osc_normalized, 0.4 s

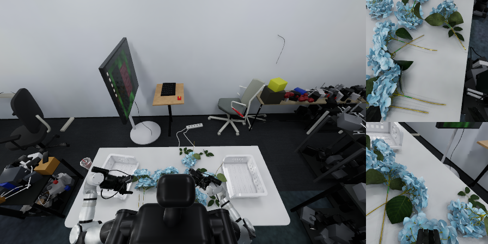R 402 -104 229, 61 67 -42, 79 -56 24, 0. L 280 322 326, 11 -68 -73, -96 -27 10, 88. Camera -121 -58 1366, 70 1 -71, 0 -100 -1

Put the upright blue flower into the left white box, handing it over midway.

[0.001, 0.000, 0.113, 0.000, 0.000, 0.000, 1.00, 0.000, 0.000, 0.000, 0.000, 0.000, 0.000, -1.00]
